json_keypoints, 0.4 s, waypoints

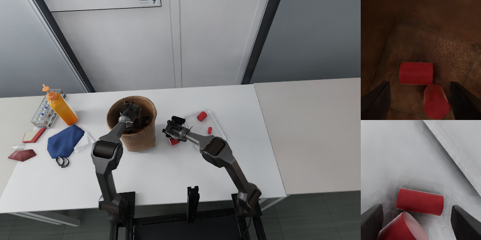R 384 0 35, 33 -13 -94, -36 -93 1, 73. L 405 233 102, 15 13 -98, 48 -87 -4, 61. Camera -192 -12 1057, 56 0 -83, -4 -100 -3
{"right": {"points": [344.8, 15.7, 147.8, 400.4, 43.5, 35.1, 367.3, -43.1, 35.6]}, "left": {"points": [387.1, 217.8, 220.1, 425.1, 197.4, 101.0, 385.7, 268.6, 104.0]}}

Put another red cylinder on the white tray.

{"right": {"points": [351.7, 10.9, 132.6, 407.7, 39.6, 20.2, 374.1, -47.9, 20.2]}, "left": {"points": [350.9, 234.0, 332.4, 415.7, 195.8, 230.3, 378.8, 267.0, 213.2]}}
